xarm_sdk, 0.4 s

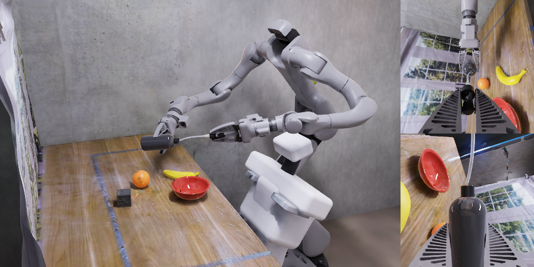R 659 92 171, 54 81 -24, 28 9 96, 79. L 447 223 229, 88 -43 -21, -28 -9 -96, 30. Camera 1079 1739 838, -33 -88 -34, -94 35 0
right.set_servo_cartesian([658.5, 92.0, 170.6, 104.0, -10.2, 143.8])
right.set_gripper_position(562)
left.set_servo_cartesian([447.1, 222.5, 229.3, -102.5, -11.6, -113.3])
left.set_gripper_position(212)

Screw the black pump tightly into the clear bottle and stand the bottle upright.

right.set_gripper_position(287)
left.set_servo_cartesian([476.5, 205.3, 217.8, -102.5, -11.5, -113.1])
left.set_gripper_position(0)
